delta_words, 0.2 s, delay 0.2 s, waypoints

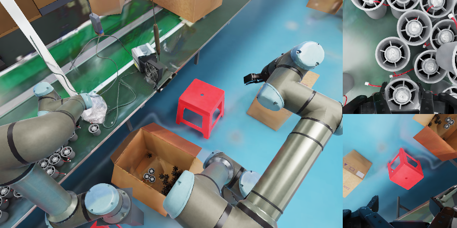R 356 629 559, -1 88 48, -100 3 -7, 88. L -580 988 564, 0 100 -1, -97 0 24, 52. Camera 1779, -1 84 54, 100 1 0

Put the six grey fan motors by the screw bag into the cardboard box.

L up 58 away 1 tipaway 0 close 17
